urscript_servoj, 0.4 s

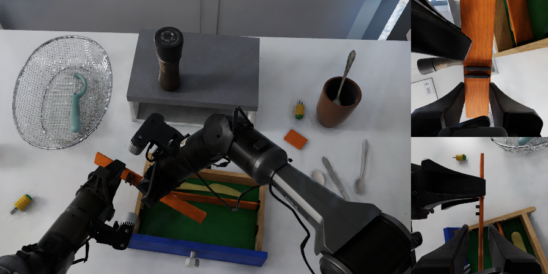R joints 42 118 -93 41 53 -44, 313 102 134, -3 61 -79, 88 -35 -31, 27. L joints -26 90 -15 -1 -53 96, 328 163 126, 88 -35 -33, -23 29 -93, 33. Camera 5 7 861, 49 -1 -87, 2 -100 3
servoj([0.7247, 2.0616, -1.6276, 0.7116, 0.9186, -0.7675]) # right
rq_move(187) # right
servoj([-0.4486, 1.5692, -0.2609, -0.0254, -0.9234, 1.6740]) # left
rq_move(170) # left

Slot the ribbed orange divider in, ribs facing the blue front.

servoj([0.7224, 2.0765, -1.6291, 0.7257, 0.9076, -0.7736]) # right
rq_move(255) # right
servoj([-0.4487, 1.5698, -0.2611, -0.0257, -0.9250, 1.6747]) # left
rq_move(255) # left
